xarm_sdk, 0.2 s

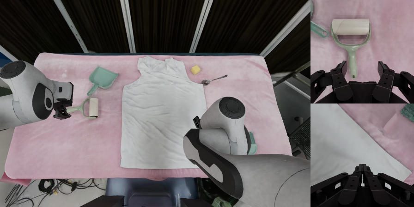R 404 -220 101, 0 0 -100, -73 -68 0, 1. L 488 391 129, 0 2 -100, -99 -13 0, 60. Camera 244 -20 851, 36 2 -93, 3 -100 0
right.set_servo_cartesian([403.6, -220.3, 100.7, -180.0, -0.2, -47.2])
right.set_gripper_position(13)
left.set_servo_cartesian([488.3, 390.6, 128.8, -179.9, 0.9, -82.7])
left.set_gripper_position(596)

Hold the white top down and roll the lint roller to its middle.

right.set_servo_cartesian([412.4, -218.1, 81.9, -180.3, 0.1, -44.7])
right.set_gripper_position(4)
left.set_servo_cartesian([502.7, 400.2, 112.2, -180.0, 0.4, -82.4])
left.set_gripper_position(600)
